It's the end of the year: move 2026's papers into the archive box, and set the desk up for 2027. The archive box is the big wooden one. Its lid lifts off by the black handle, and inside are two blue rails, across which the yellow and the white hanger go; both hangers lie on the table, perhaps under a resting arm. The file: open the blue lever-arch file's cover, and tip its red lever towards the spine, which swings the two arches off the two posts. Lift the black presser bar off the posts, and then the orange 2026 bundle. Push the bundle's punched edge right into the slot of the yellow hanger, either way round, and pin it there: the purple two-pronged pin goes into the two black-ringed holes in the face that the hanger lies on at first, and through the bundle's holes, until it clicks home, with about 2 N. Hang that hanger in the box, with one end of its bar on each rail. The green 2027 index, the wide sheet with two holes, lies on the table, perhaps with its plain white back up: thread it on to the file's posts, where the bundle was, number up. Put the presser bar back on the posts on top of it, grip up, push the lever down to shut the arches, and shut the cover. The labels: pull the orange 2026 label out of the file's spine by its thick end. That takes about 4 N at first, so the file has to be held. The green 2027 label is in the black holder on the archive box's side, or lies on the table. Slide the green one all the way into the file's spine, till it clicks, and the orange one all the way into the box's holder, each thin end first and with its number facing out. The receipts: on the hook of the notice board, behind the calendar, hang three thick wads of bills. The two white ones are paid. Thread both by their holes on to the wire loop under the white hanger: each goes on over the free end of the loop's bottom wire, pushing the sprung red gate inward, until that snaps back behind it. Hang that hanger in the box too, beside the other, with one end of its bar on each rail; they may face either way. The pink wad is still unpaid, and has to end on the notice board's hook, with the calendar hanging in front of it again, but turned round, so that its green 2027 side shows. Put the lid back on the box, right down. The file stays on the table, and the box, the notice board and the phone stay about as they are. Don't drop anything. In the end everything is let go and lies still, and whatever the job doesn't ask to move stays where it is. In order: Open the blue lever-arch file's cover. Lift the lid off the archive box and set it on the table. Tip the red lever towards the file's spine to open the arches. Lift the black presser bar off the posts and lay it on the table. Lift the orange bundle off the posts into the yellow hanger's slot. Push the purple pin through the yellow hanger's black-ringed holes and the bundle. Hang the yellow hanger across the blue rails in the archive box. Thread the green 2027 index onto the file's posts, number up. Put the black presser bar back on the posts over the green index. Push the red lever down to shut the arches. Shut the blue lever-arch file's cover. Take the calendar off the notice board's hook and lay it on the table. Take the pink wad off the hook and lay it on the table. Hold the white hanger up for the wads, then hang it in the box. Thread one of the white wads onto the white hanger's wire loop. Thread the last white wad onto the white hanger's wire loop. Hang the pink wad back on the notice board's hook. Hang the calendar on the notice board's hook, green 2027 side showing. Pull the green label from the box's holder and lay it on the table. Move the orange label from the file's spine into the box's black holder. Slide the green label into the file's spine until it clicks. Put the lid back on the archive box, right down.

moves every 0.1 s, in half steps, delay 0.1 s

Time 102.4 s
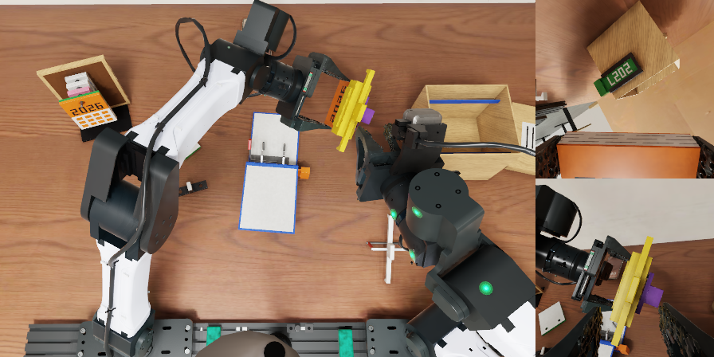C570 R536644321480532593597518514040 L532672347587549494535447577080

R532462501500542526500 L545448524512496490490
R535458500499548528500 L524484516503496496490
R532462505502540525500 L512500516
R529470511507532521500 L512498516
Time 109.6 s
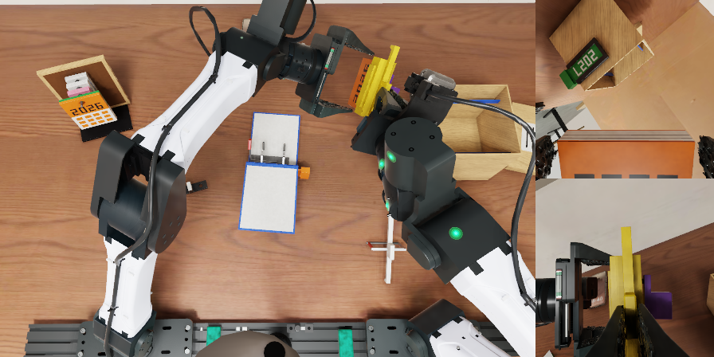C570 R541643335501534594594531488008 L539663351589545499530441574092

R502504498
R502504498
R502504498
R502504498
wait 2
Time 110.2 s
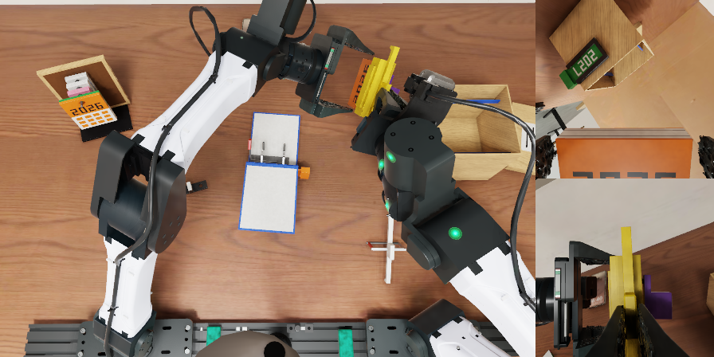C570 R542643335501534594594531487008 L539663351589545499530441574092

hold
hold
hold
hold
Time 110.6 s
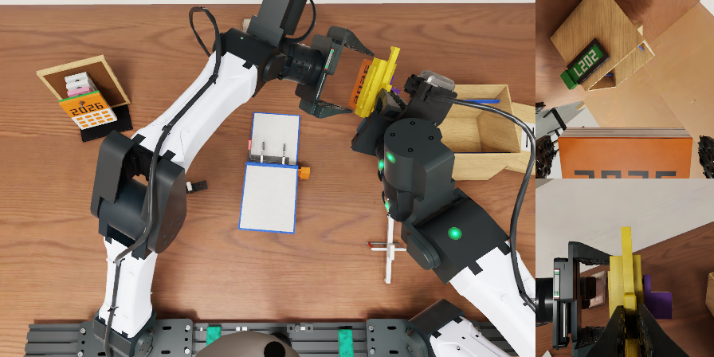C570 R542644335502534594594531487008 L539664351589545499531441575092

hold
hold
hold
R522492502494498497493 L480482499502502498500
R546484504490496496493 L458468495503502496500
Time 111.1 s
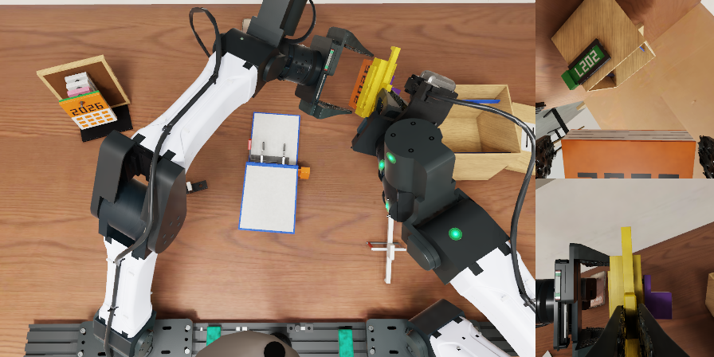C570 R542644335502534594594530487008 L539664350589545499531441575092

R565488511483492493493 L454466494
R562482518481484495493 L457468503505500497500
R553488523479478494493 L460480510
R547496524475474494493 L456480511
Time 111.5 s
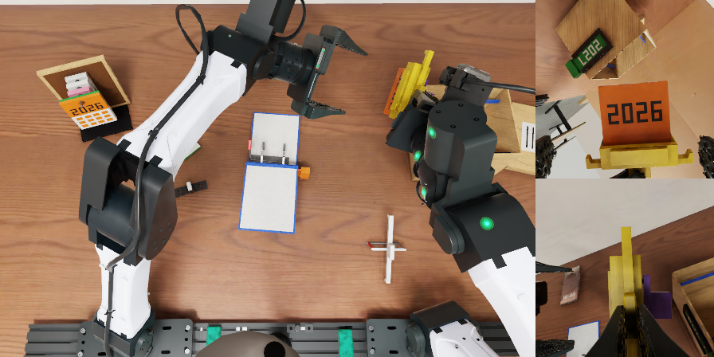C570 R557646336508545589595523480008 L535660348590544497531441575092

R546502526473470493493 L447468512507500497500
R548500526475470494493 L443452515511500496500
R525488522486472498493 L455450515513500494500
R527488523486472498493 L458478511515498505500
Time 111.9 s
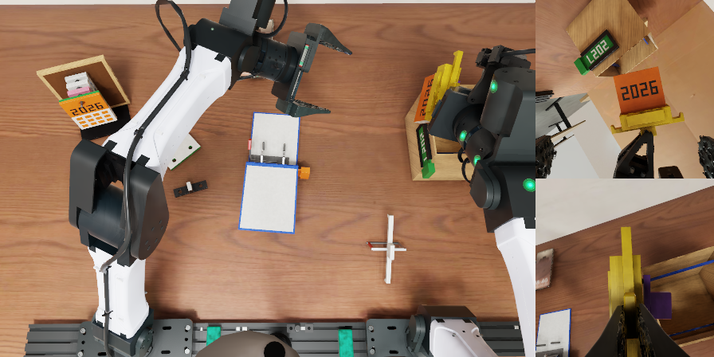C570 R571649338507560580597515480008 L528658348589545497531443576092

R539492521482474497493 L454506509515498517500
R559494526479476494493 L446528507516494527500
R535492522487478496493 L455524517516494523500
R537490524489478494493 L449530516518494525500
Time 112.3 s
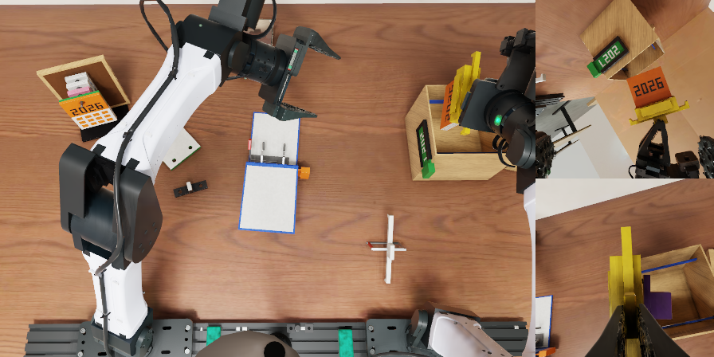C570 R581651340504571571598510484008 L523659346586551497536444575092

R547492522485480495493 L441538513517494531500
R566496527481480493493 L431544511518494535500
R547496524488482496493 L443532515517494529500
R545496524488482496493 L441532513517494529500
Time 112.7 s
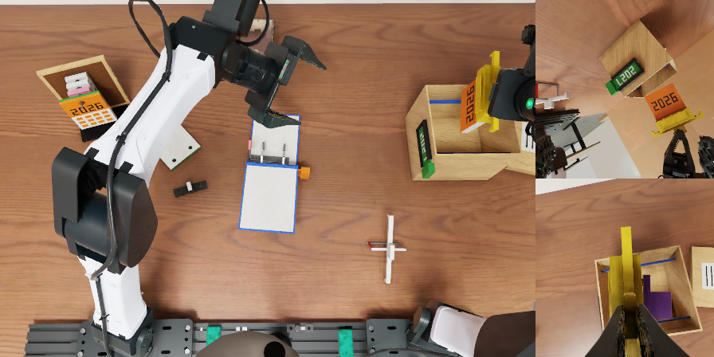C570 R591653342504578562599504488008 L517665345579561500542446573092

R551496523485482495493 L436538510517494533500
R570498528481482493493 L428544506516494539500
R551502525487484496493 L439532512513494531500
R522512514496488499493 L431540511516496535500
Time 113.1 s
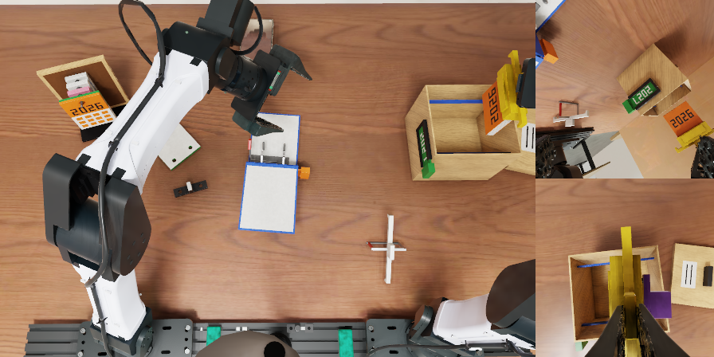C570 R601654344504585552600499493008 L511670344570571504549449571092

R500520502502490502493 L420548507517494543500
R494518499501494504493 L428542506514496539500
R490542498499496506493 L421542511517494541500
R491554507501496506493 L413548512521494546500
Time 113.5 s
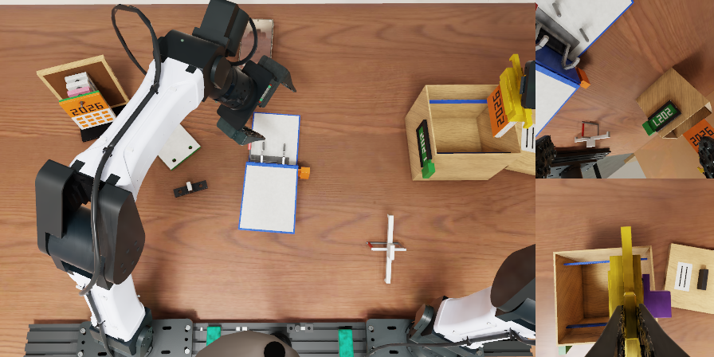C570 R603658345504586551600497497008 L503676343558581508556453569092

R489544502501496508493 L408558507522496552500
R488522498499496508493 L408558503523498557500
R490500500503496507493 L404560502523498558500
R489494502503498507493 L402558502522496560500
